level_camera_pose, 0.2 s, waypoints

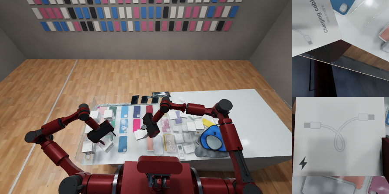R -32 900 409, -48 86 -16, -34 -1 94, 64. L -290 915 371, 31 95 -10, 79 -20 58, 92. Camera 1017, -1 76 65, 100 2 0
R492725352452586484466499594064 L428729343531595490579480558092

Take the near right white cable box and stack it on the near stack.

R492725352452586484466499594049 L435728346534594499589469534092
